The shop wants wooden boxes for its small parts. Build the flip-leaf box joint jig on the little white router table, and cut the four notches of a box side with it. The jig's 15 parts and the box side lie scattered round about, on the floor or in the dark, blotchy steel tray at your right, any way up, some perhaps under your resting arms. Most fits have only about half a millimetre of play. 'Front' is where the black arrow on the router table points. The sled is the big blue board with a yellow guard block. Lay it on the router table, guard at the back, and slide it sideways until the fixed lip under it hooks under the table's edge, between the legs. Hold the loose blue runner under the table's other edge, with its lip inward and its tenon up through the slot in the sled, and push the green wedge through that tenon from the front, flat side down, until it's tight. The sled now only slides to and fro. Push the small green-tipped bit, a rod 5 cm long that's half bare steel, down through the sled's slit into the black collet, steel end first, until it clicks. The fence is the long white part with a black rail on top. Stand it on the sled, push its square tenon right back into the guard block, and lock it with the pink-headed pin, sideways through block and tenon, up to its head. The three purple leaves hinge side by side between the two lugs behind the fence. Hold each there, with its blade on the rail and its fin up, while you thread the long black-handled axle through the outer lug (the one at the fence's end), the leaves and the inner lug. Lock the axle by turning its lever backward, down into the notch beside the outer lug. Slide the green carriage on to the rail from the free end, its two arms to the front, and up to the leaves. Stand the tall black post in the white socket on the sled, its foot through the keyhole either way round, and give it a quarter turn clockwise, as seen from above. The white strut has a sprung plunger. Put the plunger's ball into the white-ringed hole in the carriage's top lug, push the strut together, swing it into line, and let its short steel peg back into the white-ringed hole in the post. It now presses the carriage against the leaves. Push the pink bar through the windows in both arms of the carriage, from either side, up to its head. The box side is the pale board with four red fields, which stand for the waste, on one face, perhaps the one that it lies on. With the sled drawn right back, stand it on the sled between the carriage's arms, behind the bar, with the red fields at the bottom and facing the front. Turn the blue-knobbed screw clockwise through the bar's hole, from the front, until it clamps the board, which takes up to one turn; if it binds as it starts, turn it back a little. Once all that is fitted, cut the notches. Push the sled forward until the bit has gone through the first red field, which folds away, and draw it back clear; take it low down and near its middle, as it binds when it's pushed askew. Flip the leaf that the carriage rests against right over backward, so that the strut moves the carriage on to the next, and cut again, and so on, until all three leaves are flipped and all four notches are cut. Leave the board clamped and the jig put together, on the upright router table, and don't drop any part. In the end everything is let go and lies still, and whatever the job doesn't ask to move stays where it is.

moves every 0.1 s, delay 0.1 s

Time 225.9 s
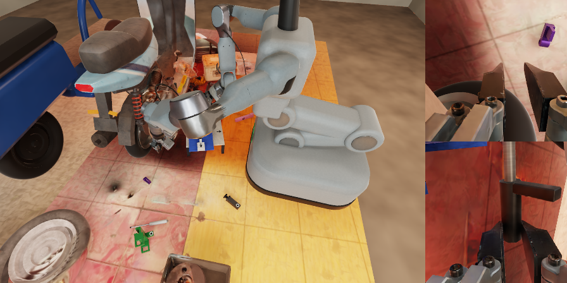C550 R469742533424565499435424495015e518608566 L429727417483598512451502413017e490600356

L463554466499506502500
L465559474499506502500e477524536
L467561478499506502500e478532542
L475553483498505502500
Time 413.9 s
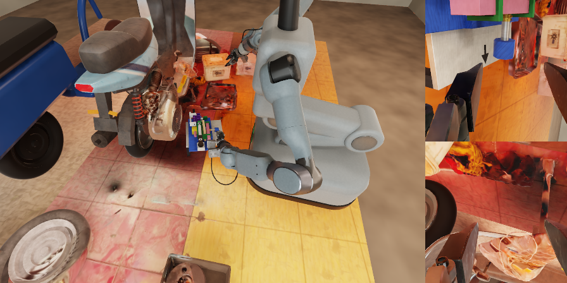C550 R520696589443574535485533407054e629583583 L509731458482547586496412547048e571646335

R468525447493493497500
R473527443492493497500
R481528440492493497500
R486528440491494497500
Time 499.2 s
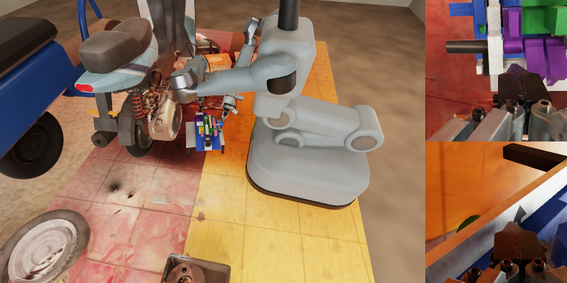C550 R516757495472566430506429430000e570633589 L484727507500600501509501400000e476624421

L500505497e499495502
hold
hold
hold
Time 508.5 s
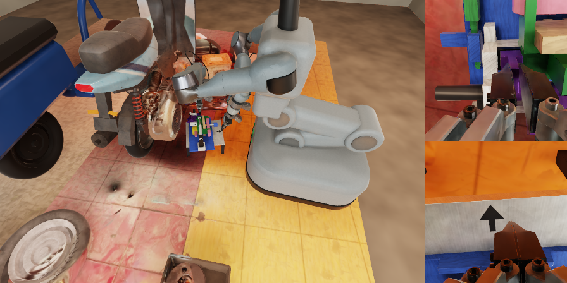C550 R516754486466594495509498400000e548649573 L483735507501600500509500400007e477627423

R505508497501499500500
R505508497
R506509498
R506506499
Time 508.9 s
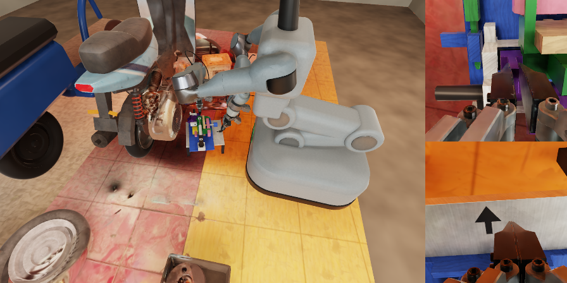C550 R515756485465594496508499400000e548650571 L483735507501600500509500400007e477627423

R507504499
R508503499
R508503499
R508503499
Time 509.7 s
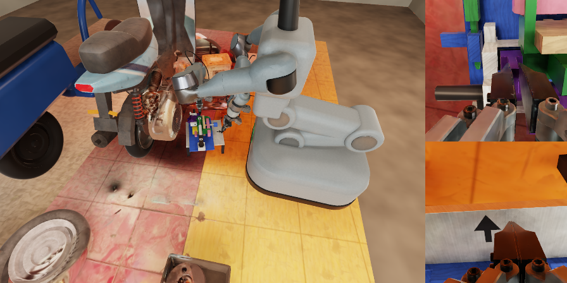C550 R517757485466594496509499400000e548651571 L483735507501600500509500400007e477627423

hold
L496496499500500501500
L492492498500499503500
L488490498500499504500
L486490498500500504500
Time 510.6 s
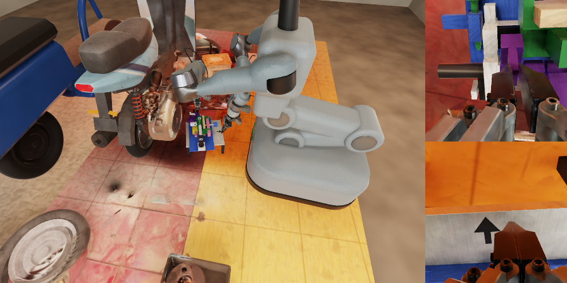C550 R517757485466594496509499400000e548651571 L478731506496600499508500400007e476624423

L478499497500499505500
L478501497500499505500
L480504497500499505500
L482506498499500504500
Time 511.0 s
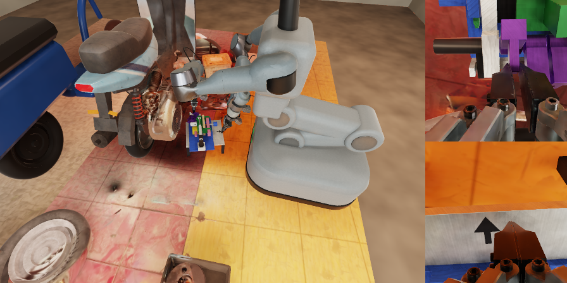C550 R517757485466594496509499400000e548651571 L472731506490600499509500400007e476623423

L485507498499500504500
L488507498500499503500
L492507498
L495505499500500502500
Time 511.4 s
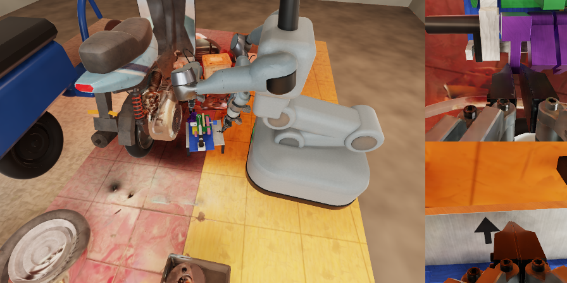C550 R517757485466594496509499400000e548651571 L467733505487599499510500400007e476623423

L496505499
L496506499
L496507499500500502500
L496507499
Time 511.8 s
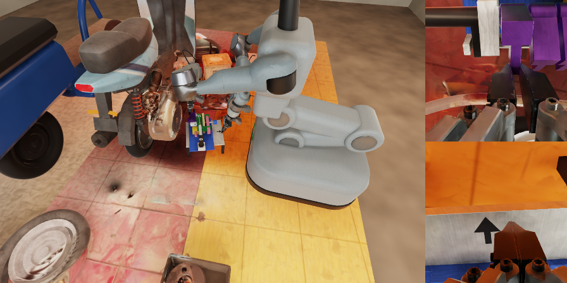C550 R517757485466594496509499400000e548651571 L465735505485599499510500400007e476624423

L498506499
L499504499e502508499
L500503499e502507499
L501502500
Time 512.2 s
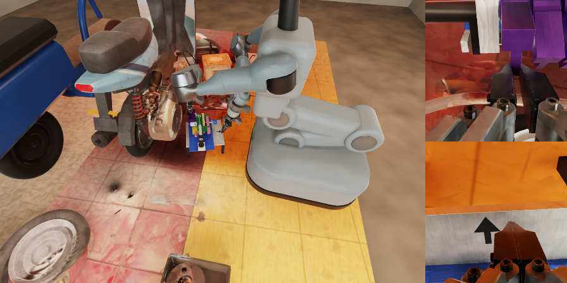C550 R517757485466594496509499400000e548651571 L464736505484599499509500400007e476625423

hold
hold
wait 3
R500500500501500500490 L501501500499500500514
L501501500499500500509
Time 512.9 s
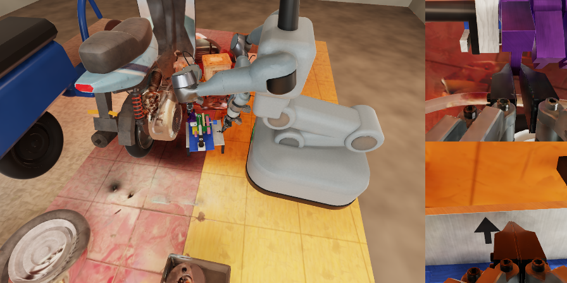C550 R517757485466594496509499400000e548651571 L465736505484599498510500400009e477626423

L500499501500500501506
L498498500
L498498500
L498499500
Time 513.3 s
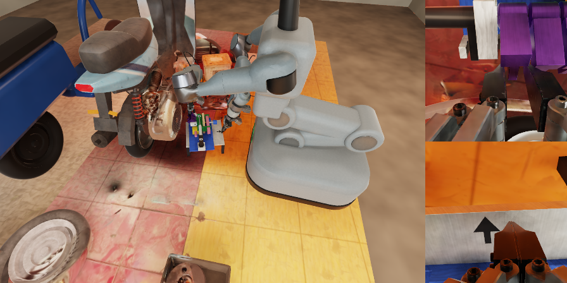C550 R517757485466594496509499400000e548651571 L465737505484599498509500400016e477626424

L498499500
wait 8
L502491500
L503482501
L510477499
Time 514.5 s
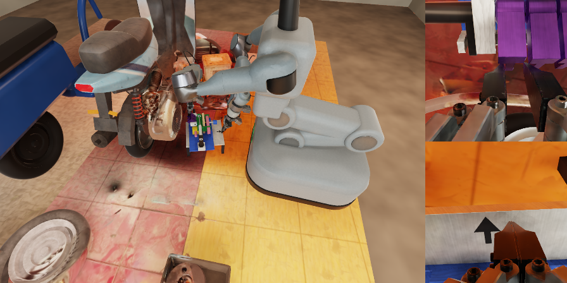C550 R517757485466594496509500400000e547651570 L465733504483599498510499400016e476624423

L517477496
L513487497
L506495501
hold
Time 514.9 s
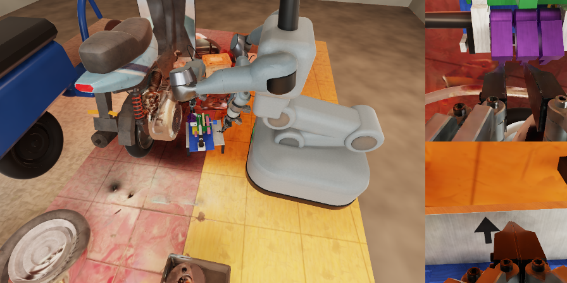C550 R517757485466594496509500400000e547651570 L469728503483599498509500400016e475621419

hold
L502486482510497500485
L503472464520495501485
L503494452520495502492
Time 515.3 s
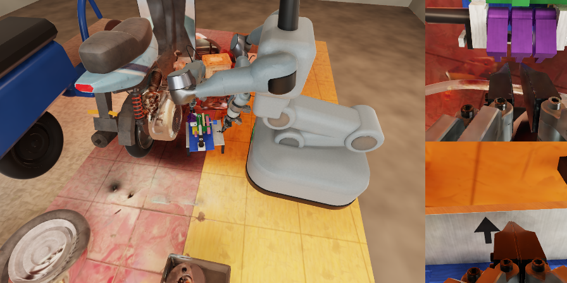C550 R517757485466594496509500400000e547651570 L467723495481598511515513402000e476622406

L512522457519498501500
L513550467514498499500
L507561479510497499500
L503554497506498499500
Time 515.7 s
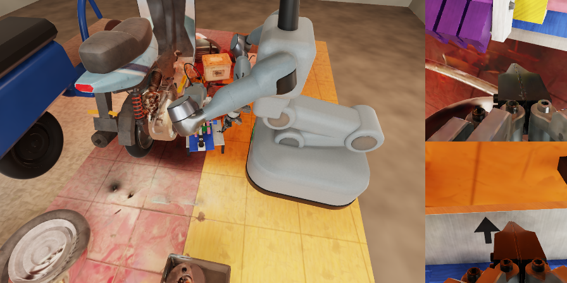C550 R517757485466594496509500400000e547651570 L468737485478592533517537409000e481627380

L498546498502498499500
L496529506
L497522504
L498511503
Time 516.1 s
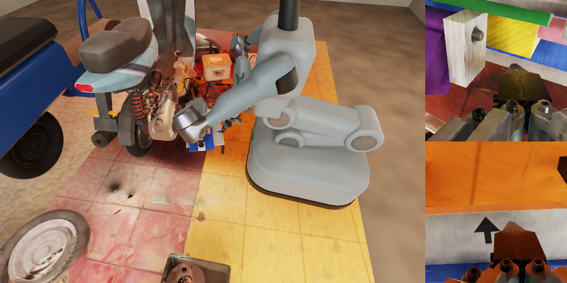C550 R517757485466594496509500400000e547651570 L467750485478591534519539410000e484635380

L500504501
hold
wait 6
L504500500501500500500
L507500499
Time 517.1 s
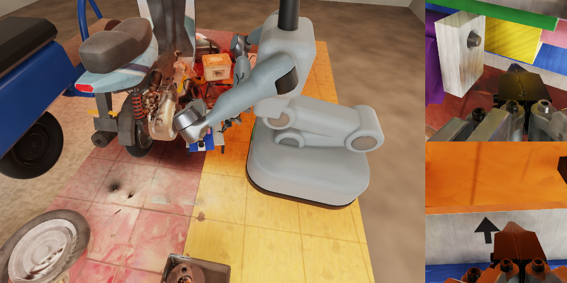C550 R517757485466594496509500400000e547651570 L467751485478591535519539410000e484636381

L509501499
L509502500
L513502500
L516502501
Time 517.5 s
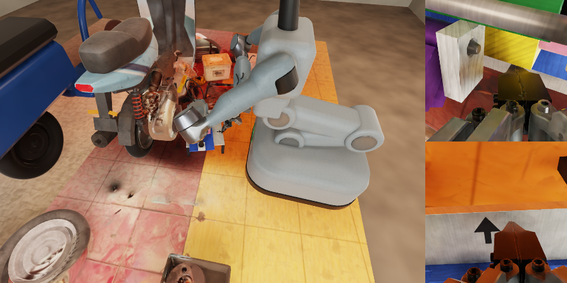C550 R517757485466594496509500400000e547651570 L468751485476591535520540410000e484636381

L519503501
L521503501
L522503501
L523504501
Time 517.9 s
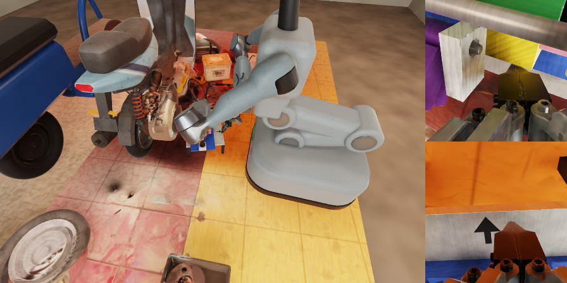C550 R517757485466594496509500400000e547651570 L470750486475590535520540411000e485637381

L523504501
L525504501500502498500
L528505502500502497500
L530505502500502496500
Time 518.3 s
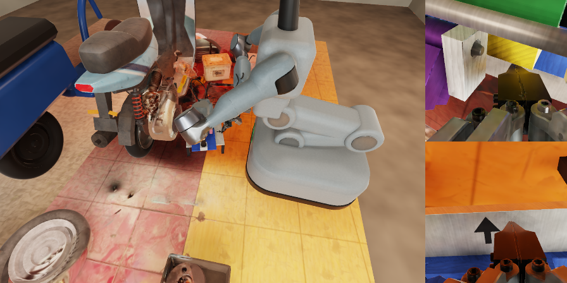C550 R517757485466594496509500400000e547651570 L473750486474590536519541411000e485637381

L526505500499502497500
L524506500499502497500
L522506500499502497500
L522506499499502497500
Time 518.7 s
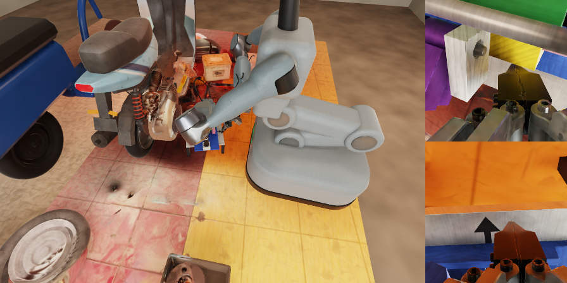C550 R517757485466594496509500400000e547651570 L476750487474590536519541411000e485639381

L525506500499502496500e506510498
L525506500499502496500e507511497
L522505499499501496500
L518505498499501497500
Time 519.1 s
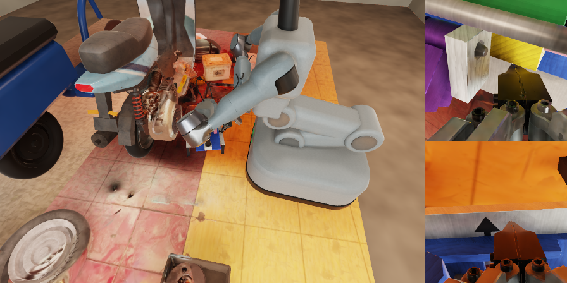C550 R517757485466594496509500400000e547651570 L479750487475590536519541411000e487640380

L515505498499501497500
L514505498499502497500
L514505498499502497500
L514505498499501497500
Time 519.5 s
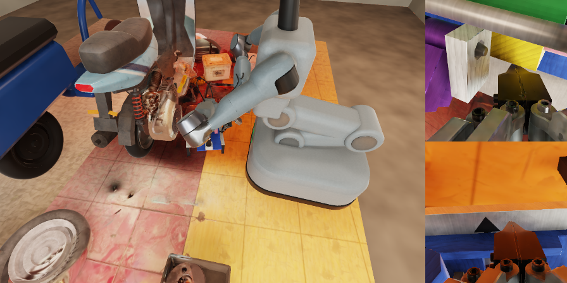C550 R517757485466594496509500400000e547651570 L479750487475590536519541411000e487641380

L513505498
L513505498
L513505498
L506498497500501499500
L499491496500500500500
L505472486
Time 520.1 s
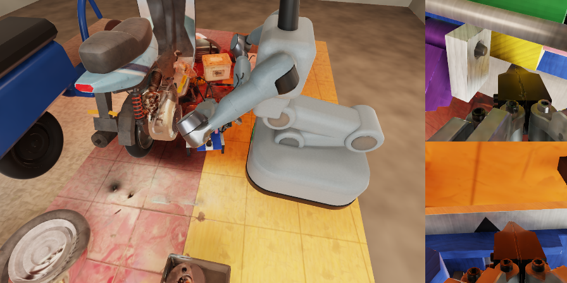C550 R517757485466594496509500400000e547651570 L480749486476590536519541411000e487638378

L510454479
L518450474
L524452473e512479461
L528457468e518481459
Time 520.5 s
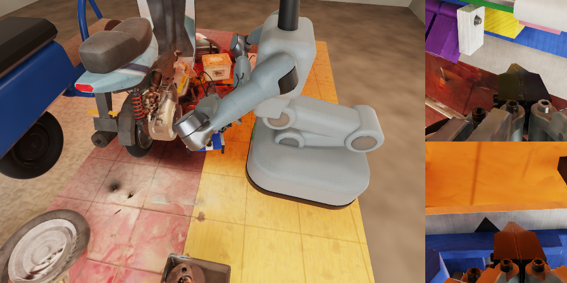C550 R517757485466594496509500400000e547651570 L486732475475590535519540410000e489630367

L530458469
L519474483
L508490496
hold
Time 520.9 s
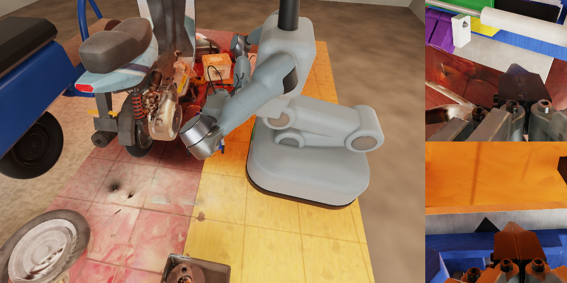C550 R517757485466594496509500400000e547651570 L493721467476590536519541411000e493625356

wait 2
R498500499
R495500499
R493499500
R491498500
R492497500
